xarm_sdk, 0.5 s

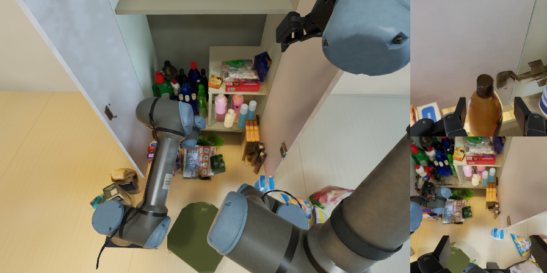R 251 -237 1168, 47 2 -88, 3 -100 -1, 88. L 639 275 304, 26 83 -50, 96 -29 1, 55. Camera -169 -44 1474, 53 3 -85, 3 -100 -2
right.set_servo_cartesian([250.8, -237.1, 1168.1, -179.4, -28.2, 1.4])
right.set_gripper_position(850)
left.set_servo_cartesian([639.4, 274.5, 304.1, 178.6, -59.9, 74.1])
left.set_gripper_position(535)

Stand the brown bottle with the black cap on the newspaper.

left.set_servo_cartesian([649.9, 314.7, 273.9, 178.7, -59.8, 74.0])
